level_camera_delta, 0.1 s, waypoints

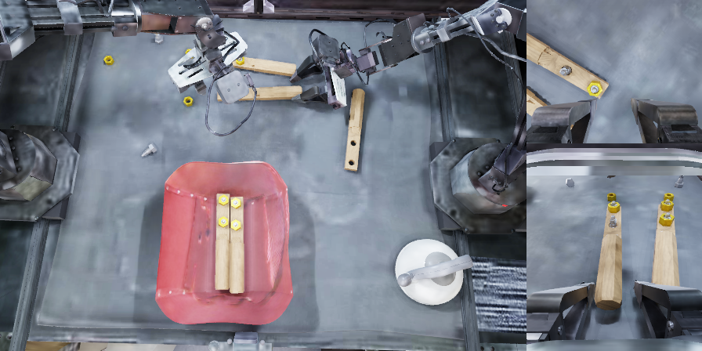R 75 810 463, -85 53 -7, -8 2 100, 40. L -106 750 434, -1 100 -3, -81 -2 -58, 34. Camera 831, 0 95 30, 100 0 0

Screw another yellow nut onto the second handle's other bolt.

R500500500501499499499 L479492502503390500505
